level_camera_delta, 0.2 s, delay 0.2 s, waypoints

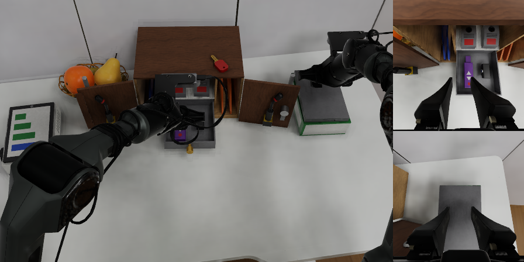R 319 773 679, -4 89 46, 100 1 6, 45. L -65 777 564, -2 84 55, 100 0 2, 38. Camera 869, 0 83 56, 100 0 0

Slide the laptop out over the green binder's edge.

R501506578501498500501 L370468475491494506499
